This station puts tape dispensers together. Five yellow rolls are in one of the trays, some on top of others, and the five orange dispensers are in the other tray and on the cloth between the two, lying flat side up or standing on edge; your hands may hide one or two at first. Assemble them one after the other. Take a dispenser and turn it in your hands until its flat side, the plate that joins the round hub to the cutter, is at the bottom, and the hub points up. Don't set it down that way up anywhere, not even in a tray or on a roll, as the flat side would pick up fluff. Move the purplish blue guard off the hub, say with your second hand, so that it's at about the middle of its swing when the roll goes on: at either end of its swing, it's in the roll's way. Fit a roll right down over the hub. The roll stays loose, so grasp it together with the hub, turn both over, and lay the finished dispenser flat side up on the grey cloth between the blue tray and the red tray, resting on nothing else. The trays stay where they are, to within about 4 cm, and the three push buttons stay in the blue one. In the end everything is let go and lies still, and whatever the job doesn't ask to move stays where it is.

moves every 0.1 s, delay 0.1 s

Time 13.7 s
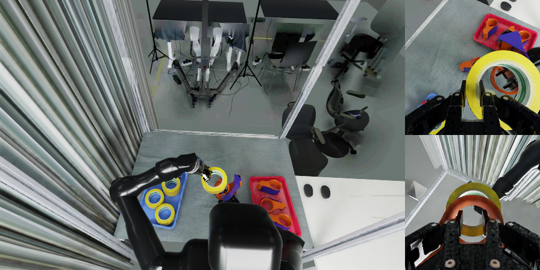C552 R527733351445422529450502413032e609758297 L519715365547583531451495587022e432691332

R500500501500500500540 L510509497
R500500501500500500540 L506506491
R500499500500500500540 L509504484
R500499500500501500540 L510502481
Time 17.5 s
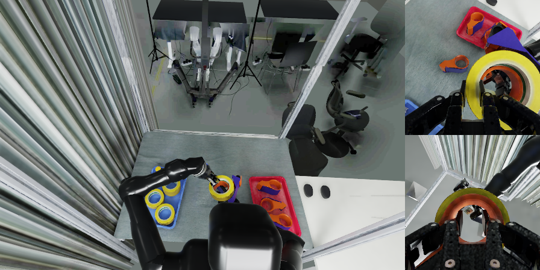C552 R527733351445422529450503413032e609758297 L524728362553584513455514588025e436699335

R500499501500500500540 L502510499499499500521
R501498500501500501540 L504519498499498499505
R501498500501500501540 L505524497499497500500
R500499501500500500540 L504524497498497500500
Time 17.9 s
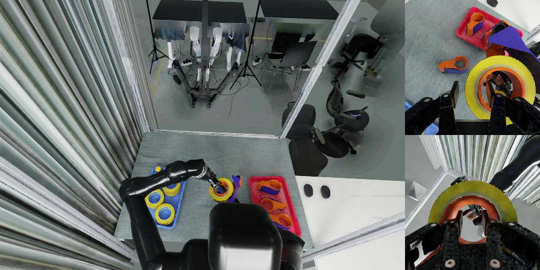C552 R528733351445422529450502413033e609758297 L526734361554583514453516587046e436702335

R500499501500500500540 L502513497499499500460
R500498500501500500540 L500506498499500501460
R500496498501500501540 L499504499499500501467
R499496499501500501540 L499503498499501501470
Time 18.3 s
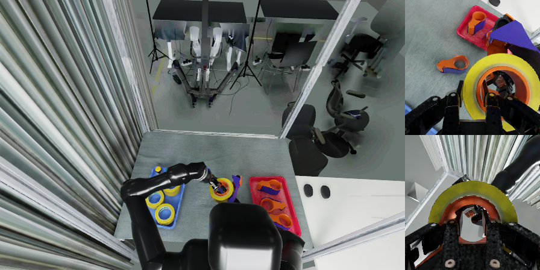C552 R528734352445422530450502414033e609758297 L526735361554583514452516586031e436703335

R499496499501500501540 L499503498499500501470
R499496499501500501540 L499502499499500501471
R500496499501500501496 L499502499
R500497499 L500502499
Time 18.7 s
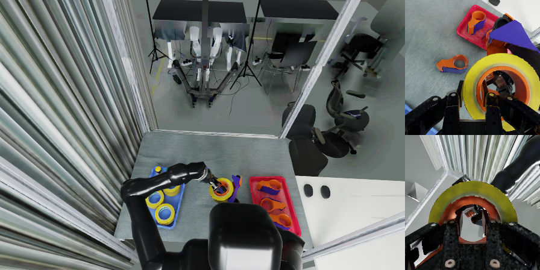C552 R528734352445422530450502414033e609759297 L526735361554583514452516586030e436703335

R500497499 L500502499
R500498499 L500502499
R501505499 L500502499
R502512498 L500502500
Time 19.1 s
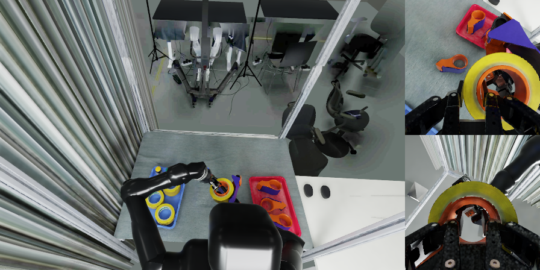C552 R528735351446421529450503414031e609759296 L526736361553584513452517586030e436703335

R503519499
R503522499
R494518492501513498527
R484514485503525497527
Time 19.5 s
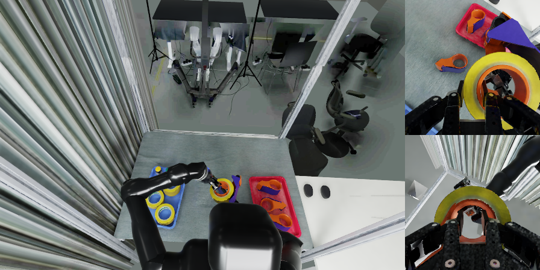C552 R528741350447422532442506419040e606762293 L526736361553584513453517586030e436703335

R482509481503525499517
R484506483502523499500e474525466
R490493491500513500500e484515477
R496482499498504502500
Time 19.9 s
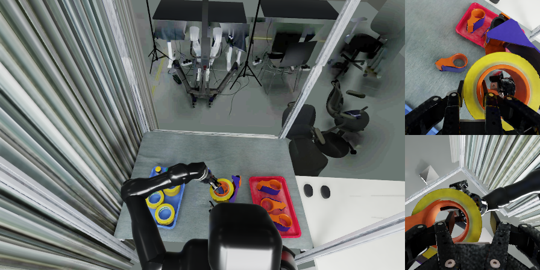C552 R521741344457422545421509439057e599769285 L526736361553584513452517586029e436703335

R497477503
R497479502
R499488501501500500460
R501496501501500500460e498502495
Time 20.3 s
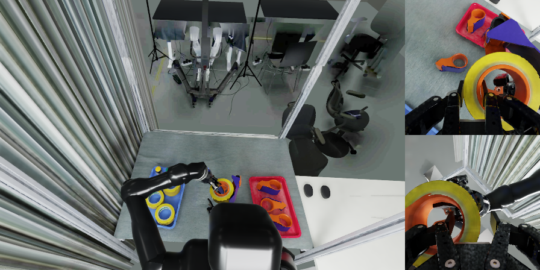C552 R520735344457421544421509439044e598770284 L526736361553584513452517586029e436703335

R501500502500501499460e498503493
R500501500499500500469
R500501499500500500469
R500501499500500500469
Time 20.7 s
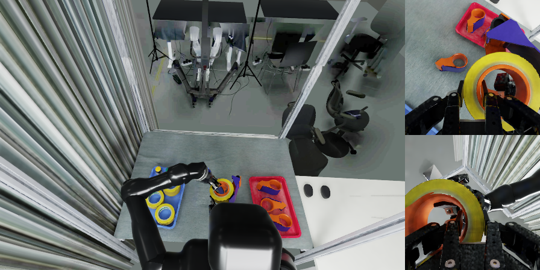C552 R520735345457421544421510440032e598770283 L526736361553584513453517586029e436703335

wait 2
L499499500500500500519
L499499500500500500519
L499494501500500500515
L497491500
L488482501
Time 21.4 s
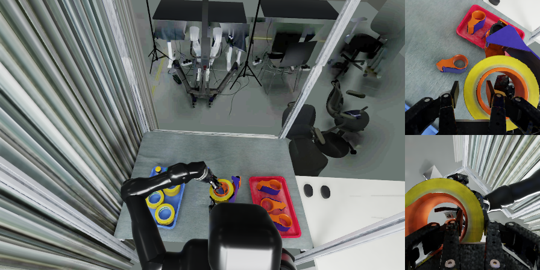C552 R520735345457422544421510440032e598770283 L525732361553584513453517586046e434701334

L480476502
L461478503
L447483501
R498499499501496497490 L447502505501498501500
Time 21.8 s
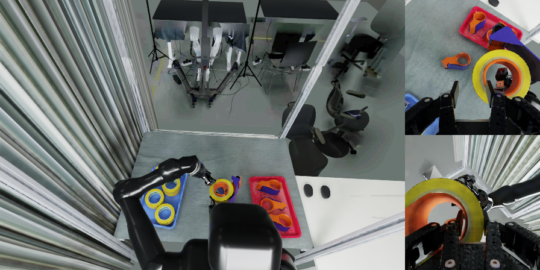C552 R520735345457422544421510440032e599770284 L512724363553583513453516587046e428699330

R496500498503492495490 L454519508501498503500
R494503495506485489490e517488514 L465544511500498505500
R492506493507480484490e522482521 L473559516501497505500
R495508493510480481490 L475567513499498506500
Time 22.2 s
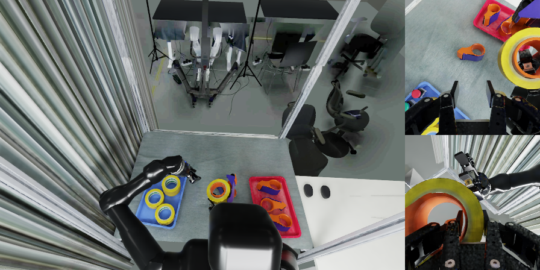C552 R517736342438427528438524425032e604765289 L498737370550584520450509586046e418704323

R494509491511479479490 L472566512499498506500e495531491
R497512491512481478490 L469564510499498505500e495530489
R499515491514483477490 L468563508498497504500
R502518491515484476490 L464562506498497505500
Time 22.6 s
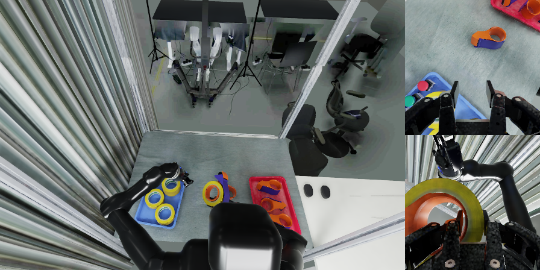C552 R514742336413451495475552418032e613754300 L487761378543587524446503584046e416714319

R504519492516485477490 L461561503498498505500
R506522493516487477490e507476517 L459558501497497504500
R508525494517489476490e506478515 L458556499496497504500
R511526497518490477490 L468542497497498503500
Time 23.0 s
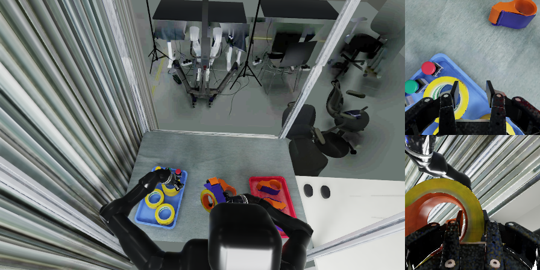C552 R517755331406495466520573434032e617741309 L469785382537589526443500582046e415720316

R512527497519490478490 L478529496497498502500
R514528498520491478490 L490515496
R515530499521492478490 L497507495e501507497
R517530502522493479490 L501503496e501506498
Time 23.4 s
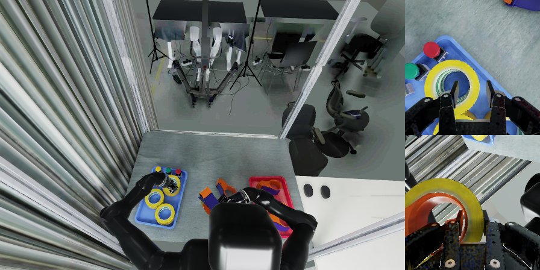C552 R522767330415533458550576458031e619733313 L465790382535590525442500581046e415722314

R518531503522493480490 L501504496
R520531505523494481490 L500504496
R521531505524494481490e503492502 L500503496
R522530506524494481490e502494501 L500503496
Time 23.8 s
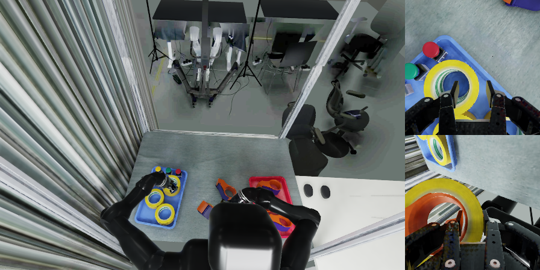C552 R531781332436571469576564489031e620727316 L465790382535590525442500581046e415723314

R521529507524494483490 L500503496
R522529509525494483490 L500503496
R523528510525494483490 L500503496
R522526510525494484490 L500503496
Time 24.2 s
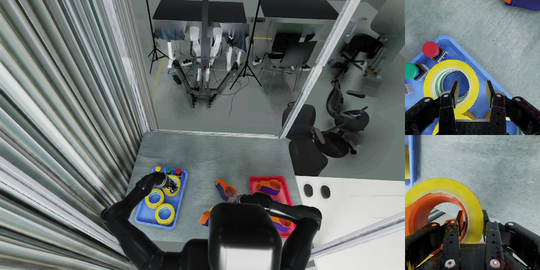C552 R541794336461592496591539516031e619725317 L465790381536590525442501581046e415723314

R521524510525494485490 L500502498
R518525507521494487490
R516527506518494489490
R509530502510497493490
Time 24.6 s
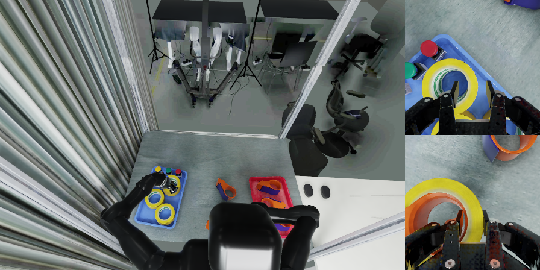C552 R549804341481595526594510533031e617727317 L465791381535590524442501581046e415723314

R504532498503499497490
R502526499
R502520498
R500513499e495502502
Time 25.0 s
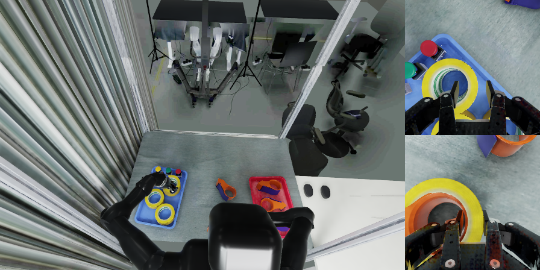C552 R550815341483594528594507534031e615732317 L465791381535590524442501581046e415723314

R500508499e496499503
R500502501
hold
hold
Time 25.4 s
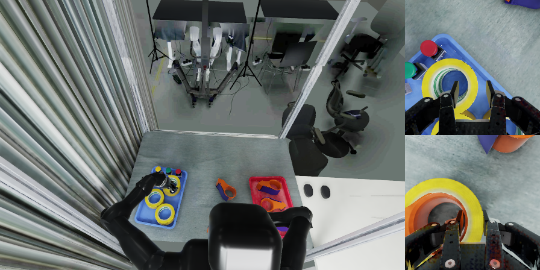C552 R550816341483594528594507534031e614732318 L465791381535590524442501581046e415723314

hold
R501500500500500500517
R500500500500500500517
R500494500500500500514
R501488499
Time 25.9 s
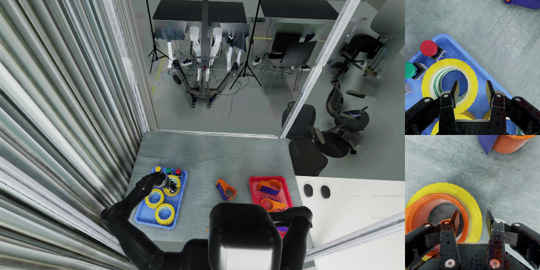C552 R549815341483594528594507534046e614731318 L465791381535590524442501581046e415723314

R502480507
R503475515500500501500
R504480540503499505500
R505488559504500507500
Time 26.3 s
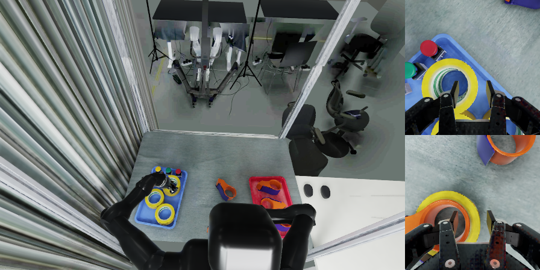C552 R550807351477593529592512536046e616725319 L465791381535590524442501581046e415723314

R510489570507503508472
R508487569508504509472
R509489552506504507482
R505491535505503505500
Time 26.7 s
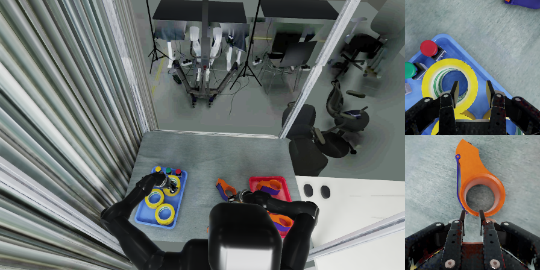C552 R553802375468586539592519534019e616722320 L465791381535590524442501581046e415723314

R502496516502502502500
R501500504
hold
hold
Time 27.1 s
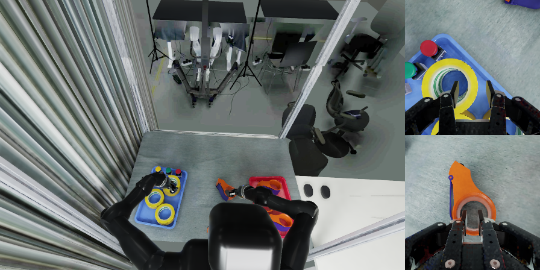C552 R554801378468586540592519534019e615723321 L465791381535590524442501581046e415724314

hold
R499510503 L500509499
R497519505 L500519499
R493525506 L500527499
R491529508 L501530499
R492523506 L501525498
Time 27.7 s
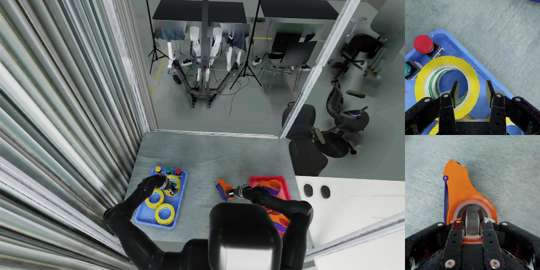C552 R551810382467585540592519533019e611727322 L465800381535590524442501581046e417727315

R495517504 L501518498
R498509502500499500540 L500509500500500500460
R499505500500499500540 L500504500500500500460
R500502499501500500540 L500500500501500500467
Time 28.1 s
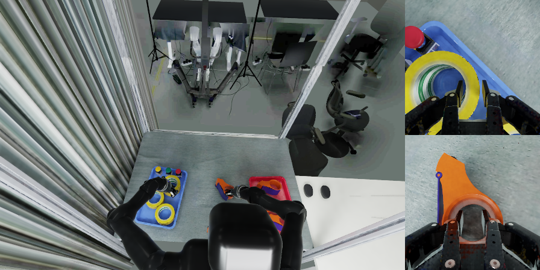C552 R550814383467586540592520534033e607730323 L465805381535590524442501581022e419730315

R501501499500500500540 L500500500501500501479
R501493498500500500540 L500491500500500500479
R502484498500500500540 L500483500500501500479
R501470500500500500540 L499468503
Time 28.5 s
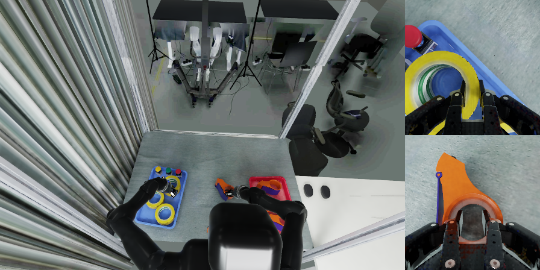C552 R550812382467586540592520534033e609728323 L465803379535591522442502582022e418728315

R501460503500500500540 L500457505
R500473504501500500540e510491498 L499470506
R501490503501500500540e505501497 L499488505
R501501498500501501540 L500497502
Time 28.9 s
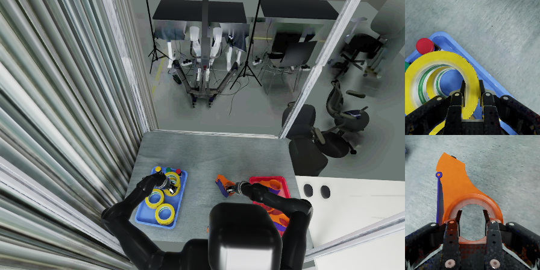C552 R550801382467586540592519534033e612724323 L465793380535591523443501582022e415724314

R501501499500500500540 L500497502
R501500500500500500540 L500497502
R501500500500500500540 L500497502
R500500500500500500540 L500497502
R500500500500500500540 L500498502
R500500500500500500540 L500498501
R501500500500500500540
R501500500500500500540
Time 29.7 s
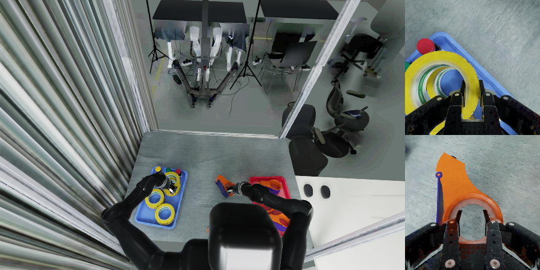C552 R550802382467586540592519534033e612724322 L465793380535591523443501582022e415724314

R500500500500500500540
R500500500500500500540
R500500500500500500540
R501500500500500500540
R498496499497500504540 L502494499
R495492497494501508540 L504489497
R492483496488502515540 L506482495500501499490
R488477492482501522540 L507478493499501498490
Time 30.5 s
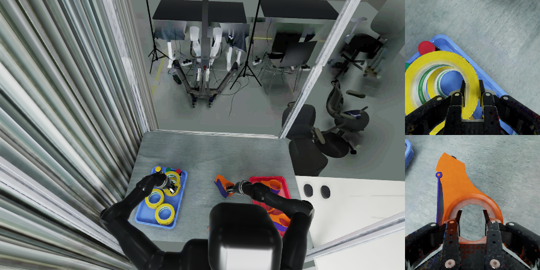C552 R546798380455584530588536531033e613724321 L467788379536590523443501582022e414722313

R489474495481502524540 L508471491500501498490
R489474494481502524540 L509466490500502498490
R487474493480502525540 L510463489500502498490
R487474492480502525540 L511462489500502498490
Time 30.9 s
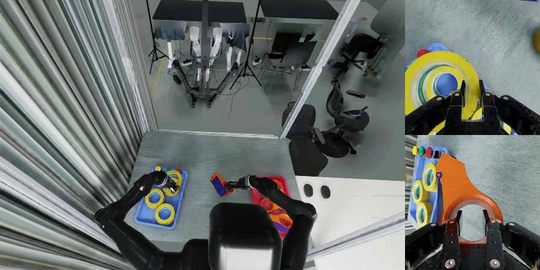C552 R540786377426567510567573513033e615727320 L471775374539589521445504583022e411717312

R486474492480502525540 L512462488500502498490
R486474492480502525540e493522494 L511461489500502498490
R486475492480502525540e491524494 L511461489500502497490
R485475491479502525540 L511461489500502497490e497492498
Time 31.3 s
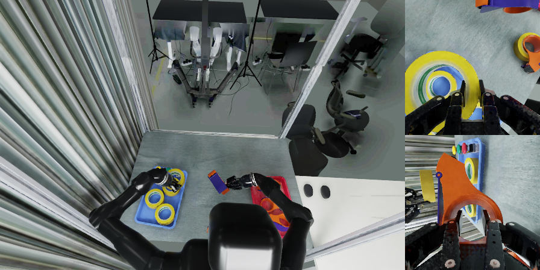C552 R533772373404529496530594484033e612734318 L476757368544588519448508585022e408711311

R485475491479501525540 L511461488500502498490e498493499
R485474491479501525540 L513462488500502498490
R485475491479502525540 L512462489500503498490
R486475491479502525540 L512461489501503497490
